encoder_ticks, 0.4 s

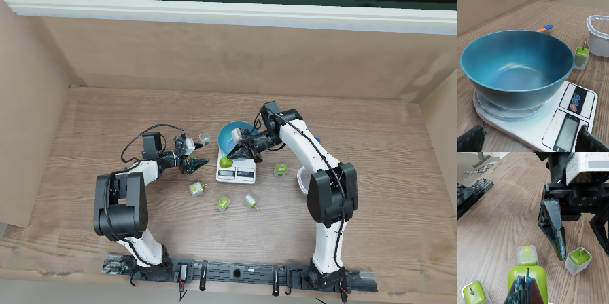R joints 23 122 103 -67 -67 -85, 336 46 209, -32 86 -40, 94 35 -2, 3. L joints 9 105 49 6 68 45, 381 150 130, 37 -88 -28, -91 -40 5, 61. Camera -18 32 928, 46 3 -89, 5 -100 0
2307,3434,3221,1283,1291,1082,3,2148,3242,2605,2115,2827,2557,61

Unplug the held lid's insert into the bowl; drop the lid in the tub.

2307,3434,3221,1283,1291,1082,0,2099,3107,2446,2249,2836,2442,61
